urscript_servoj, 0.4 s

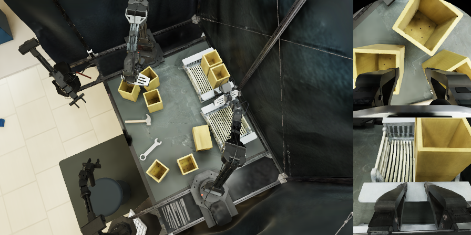R joints -42 27 7 79 35 -105, 289 38 100, -1 84 -54, 100 3 2, 30. L joints -33 -9 23 3 87 -171, -132 233 172, 11 12 -99, 77 -64 1, 39. Camera -143 -323 1426, 10 22 -97, 91 -41 0
servoj([-0.7273, 0.4688, 0.1263, 1.3775, 0.6062, -1.8305]) # right
rq_move(111) # right
servoj([-0.5728, -0.1523, 0.3952, 0.0572, 1.5168, -2.9785]) # left
rq_move(70) # left

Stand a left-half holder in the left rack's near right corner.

servoj([-0.7185, 0.4803, 0.1340, 1.3612, 0.6095, -1.8217]) # right
rq_move(112) # right
servoj([-0.6344, -0.0928, 0.3526, 0.0438, 1.5321, -3.0064]) # left
rq_move(68) # left
